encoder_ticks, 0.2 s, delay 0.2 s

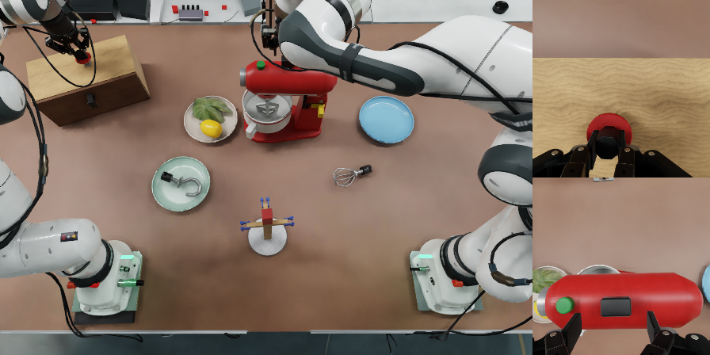R joints 53 18 -6 -82 -9 110 52, 504 -37 390, 26 -1 -97, -4 -100 0, 72. L joints 8 27 2 -93 0 119 -10, 668 654 203, -1 0 -100, 34 -94 -1, 25. Camera -106 22 1058, 36 1 -93, 0 -100 -1
2647,2255,1980,1112,1942,3300,2643,72,2140,2356,2067,995,2049,3406,1934,25

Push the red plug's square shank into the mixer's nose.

2648,2248,1980,1101,1941,3303,2645,72,2139,2353,2068,992,2051,3407,1932,0
